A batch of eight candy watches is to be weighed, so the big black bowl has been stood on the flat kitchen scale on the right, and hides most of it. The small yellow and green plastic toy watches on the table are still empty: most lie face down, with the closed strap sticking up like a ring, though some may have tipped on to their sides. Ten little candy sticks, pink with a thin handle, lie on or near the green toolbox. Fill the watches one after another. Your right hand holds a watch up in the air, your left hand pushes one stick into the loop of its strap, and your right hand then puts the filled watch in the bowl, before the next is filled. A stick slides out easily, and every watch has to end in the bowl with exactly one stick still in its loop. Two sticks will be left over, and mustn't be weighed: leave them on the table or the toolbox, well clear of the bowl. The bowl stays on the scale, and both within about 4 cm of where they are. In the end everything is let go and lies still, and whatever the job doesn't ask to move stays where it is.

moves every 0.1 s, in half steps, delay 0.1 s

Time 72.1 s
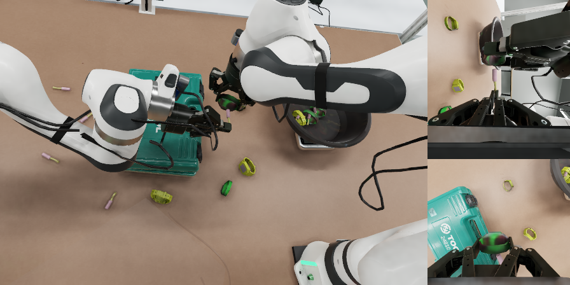C561 R551665359500600500593500464061e622550274 L551662340598521502521402501006e389617326

hold
hold
hold
L496498509
L495498518
L497498527
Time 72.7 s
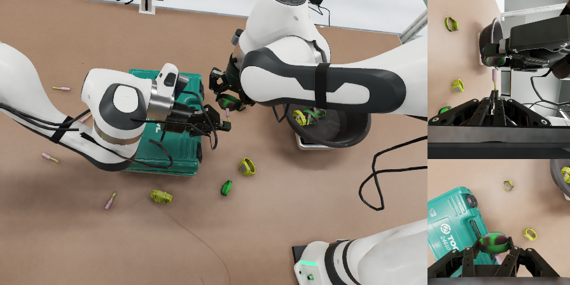C561 R551665359500600501593500464061e622549274 L551662341598520502520402501006e389617326

L500500529
L501502532
L502502533
L502504530
L502504526
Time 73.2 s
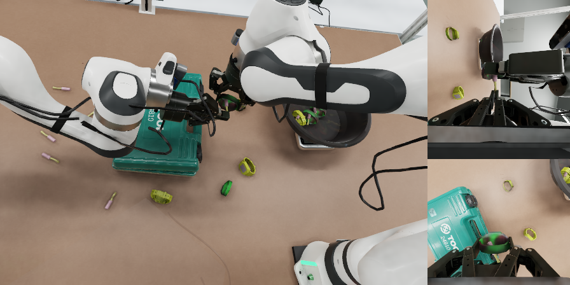C561 R551665359500600501593500464061e622549274 L550661349598520502520402501006e388616327

L503506514
L502504508
L502508504501500503517
L501508503501500503517
L503506499499500502516
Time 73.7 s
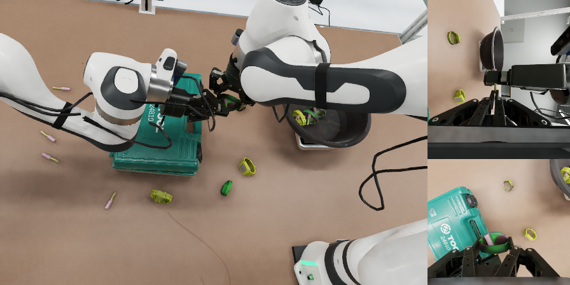C561 R551665359500600501593500464061e622549274 L550662352598521502521402500011e388615326

L503502499500500500506
hold
hold
hold
hold
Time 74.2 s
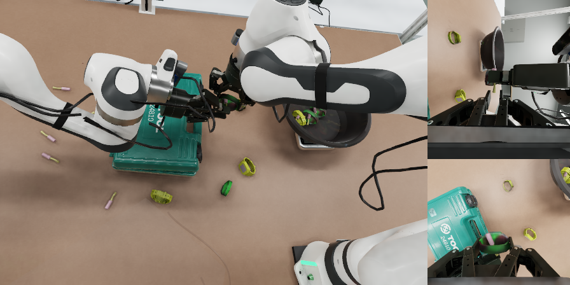C561 R551665359500600501593500464061e622549274 L550663352598521502521402501023e388615326

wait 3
L492500494
L485498490
R512502501 L464494474499500502500
R523502501 L448492466
R553506504500496500490 L427498459491498511500
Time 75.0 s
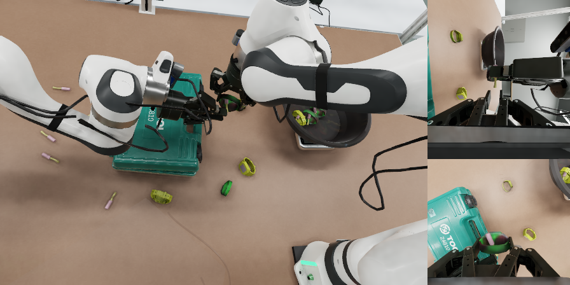C561 R553665359501600501593500464061e623549273 L546663349598521502521402501023e385613326

R572508504499494502490 L416506461485498516500
R599512506499492502490 L406514464481496526500
R610514503499490502490 L399522467477494531500
R618514503499488502490 L397532471475490534500
R615514504501488503490 L398530476472488535500
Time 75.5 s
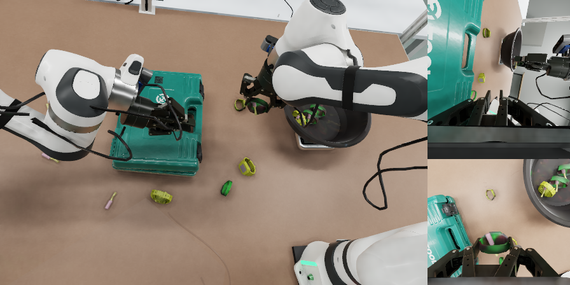C561 R576668361501600500596499471061e628548267 L524666340592540502539410518023e373594322

R615514504501486503490 L401538480472486539500
R615514504499486502490 L398540483471484541500
R617514505499486502490 L402538485472480542500
R617514508500486500490 L403540484474478543500
R617520505500486500490 L403542487476474544500
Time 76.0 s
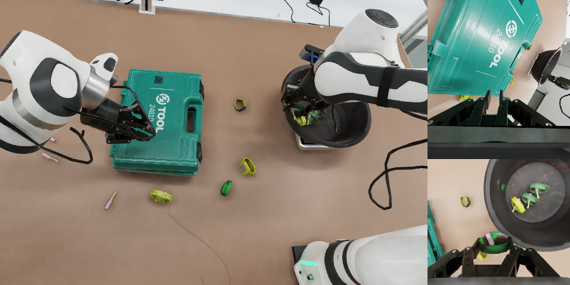C561 R608672362500600500598500482061e633547263 L498676336572569501561436547023e379561302

R614524506500486500490 L403538487477472542500
R607540506500488500490 L401542487480472542500
R601554507500490500490 L397544489481472543500
R569574507500492500490 L398542490486470543500
R545584508 L398538488487470542500
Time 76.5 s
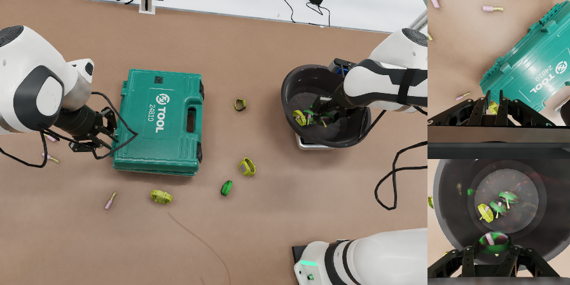C561 R636682363501600500600499493061e637548268 L473687332542591501562471573023e393547282

R513588506 L396540487491470539500
R503586502 L394538490492472538500
R499560502 L402536488495476533500
R498540503 L407532489498478528500
R498518503 L422526491500482522500
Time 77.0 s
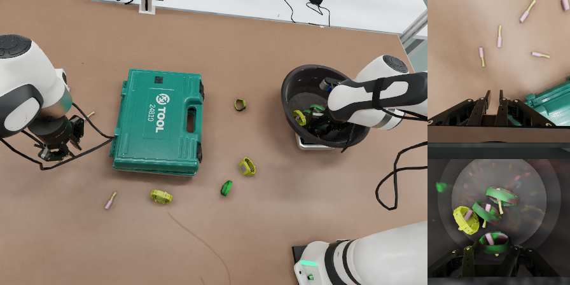C561 R640701363501600500600499494061e636552284 L447697329511599499548496588023e395546279

R498514503 L433522492501488517500
R498510503 L459514497501492510500
R499508504 L471510497501494506500
R501504503501498503514 L488504499
R501502503501498503509 L493502500
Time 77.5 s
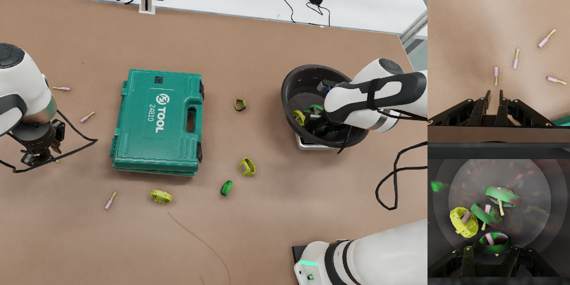C561 R640704364501600500600499494061e636553287 L435701327501600500540500591023e394546279

R500500500500500500509
R499500502
hold
hold
hold
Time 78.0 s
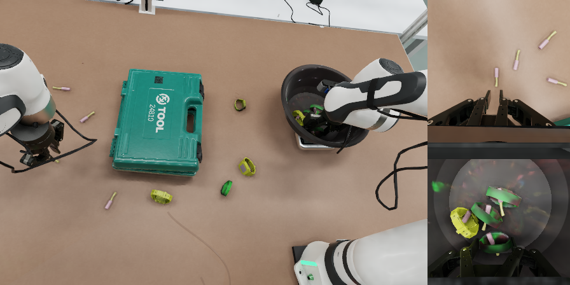C561 R640704364500600500600500494070e636552286 L435701328500600500540500592023e394546280

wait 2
R500488500
R500472500
R499434497
R499406494
R482394483500494500500
R467400474498488499500
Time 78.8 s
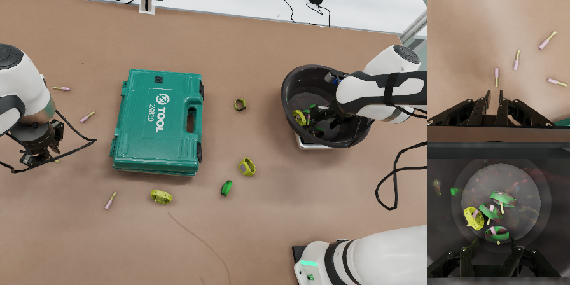C561 R639690364500600501600500495070e637549275 L434701327500600500540500592023e394546279

R434428454498478499500
R417446440498470499500
R400480429500462500500
R400496429501458498500
R398518430500454500500
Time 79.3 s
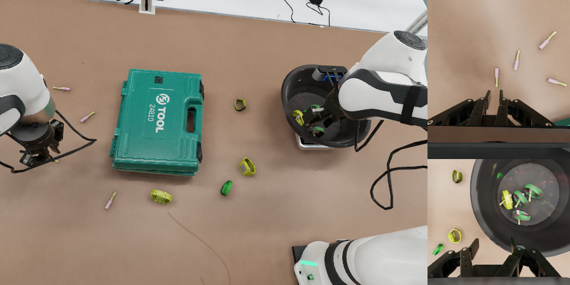C561 R619675351500600500597500523070e637547253 L434701328500600500540500592023e394546279

R397524432502452501500
R400532434502452501500
R400536434502450501500
R398538433500450500500
R399538436500454500500
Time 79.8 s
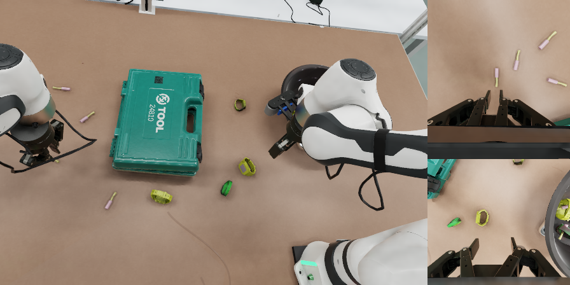C561 R591682332500600500576500565070e636547250 L434701328500600500540500592023e394546279

R399538436500458500500
R399538436502460501500
R410534443502468501500
R418530450500476500500
R449520469500486500500
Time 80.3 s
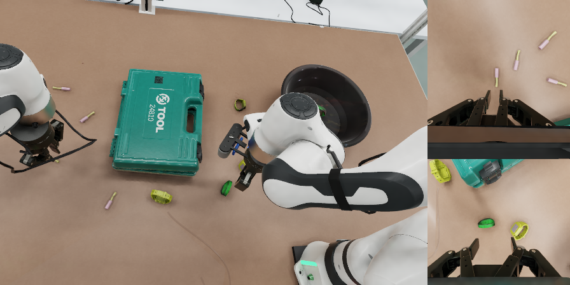C561 R566692316500600500547500588070e629547258 L434701328500600500540500592023e394546279

R466512480500494500500
R490504493
R497500498
hold
hold
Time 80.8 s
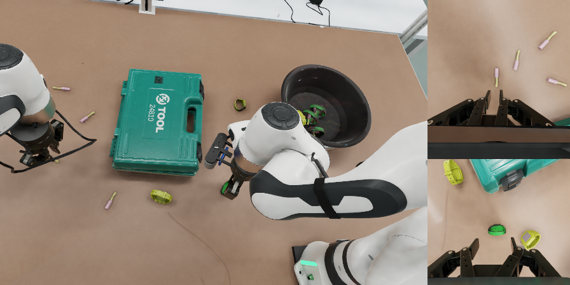C561 R560694312499600500543500590070e624548262 L434701327500600500540500592023e394546280

hold
R500518500 L500518500
R500536500 L500534500
R499560502 L502550501
R501566503 L504550505
R499556502 L504538505
R499544502 L502526504
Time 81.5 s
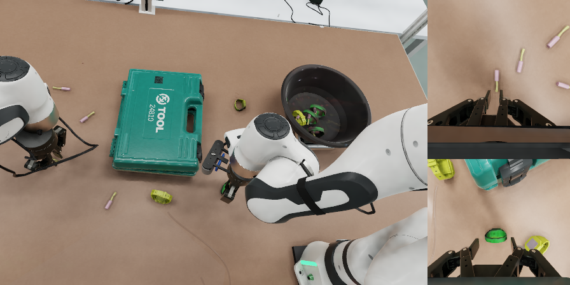C561 R560706312500600500543501590070e618550271 L434710327500600500540500592023e396550287

R498526503 L501516503
R501520503 L501512503
R499508502500498500460 L503508502500500500477
R500502500501498498460 L503504502500500500477
R499498502500500500460 L503502502500500500480
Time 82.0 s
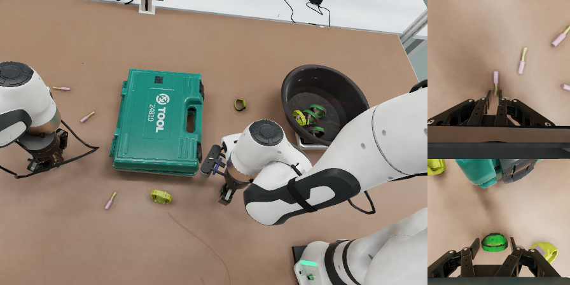C561 R560712312500600500542500591062e613552278 L434713327500600500540500592014e398552290

R500498500500500500460 L502502501500500500491
R500498500500500500460 L502502501500500500494
R501500498500500500460 L502502501500500500494
R501490498500500500460 L500488500500500500494
R501482498 L500474500
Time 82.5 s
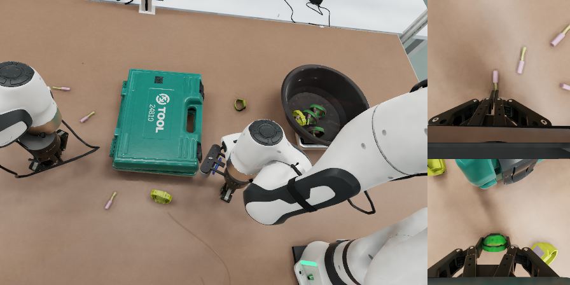C561 R560712312500600500542500591051e614552277 L434713327500600500540500592006e397552289

R500458500 L517444499499504494494
R501444503 L533424498499510490494
R497434515500512500490 L565418495500518478494
R497438527500526500490 L591424493503524471494
R492438548500544500490 L610434493504528462494
